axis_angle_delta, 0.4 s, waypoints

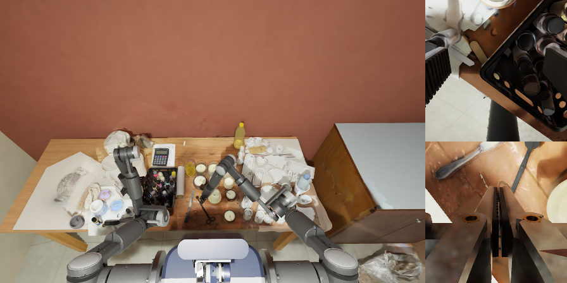R 421 50 109, -5 29 -96, 77 -60 -22, 1. L 450 410 172, -7 0 -100, 65 -76 -5, 74. Camera -68 1 1277, 62 -1 -79, -2 -100 0

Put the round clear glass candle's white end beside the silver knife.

right position: -3.2 3.5 -5.2; rotation: -0.56 -0.27 -0.79 13.2; gripper: 0.0
left position: 0.2 0.1 0.1; rotation: 0.75 -0.48 0.45 0.1
